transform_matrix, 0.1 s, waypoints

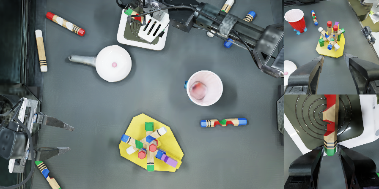R 266 -15 51, -1 1 -100, 85 -52 -1, 22. L -53 200 258, -16 -83 -53, -98 19 0, 35. Camera 7 -5 863, 7 6 -100, 0 -100 -6
right matrix: 0.520 0.854 -0.009 0.266 0.854 -0.520 0.011 -0.015 0.005 -0.013 -1.000 0.051; gripper: 0.022
left matrix: -0.101 -0.982 -0.161 -0.053 -0.519 0.190 -0.833 0.200 0.849 0.000 -0.529 0.258; gripper: 0.035

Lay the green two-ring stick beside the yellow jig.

right matrix: 0.527 0.850 0.004 0.263 0.850 -0.527 0.010 -0.009 0.010 -0.002 -1.000 0.065; gripper: 0.000
left matrix: -0.096 -0.982 -0.164 -0.049 -0.523 0.189 -0.831 0.199 0.847 0.006 -0.532 0.255; gripper: 0.036
